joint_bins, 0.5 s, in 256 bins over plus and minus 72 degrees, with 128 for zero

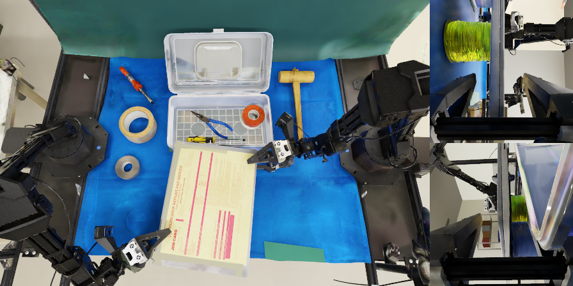R joints 2 25 64 -14 -89 91, -58 -82 94, -26 96 -1, 0 -1 -100, 53. L joints -68 40 15 -103 -98 -56, -254 144 93, 61 -79 0, 0 0 100, 53. Camera -253 18 818, 33 1 -94, 2 -100 0

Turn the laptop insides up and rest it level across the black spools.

128 128 128 128 128 128 218 128 128 128 128 128 128 218
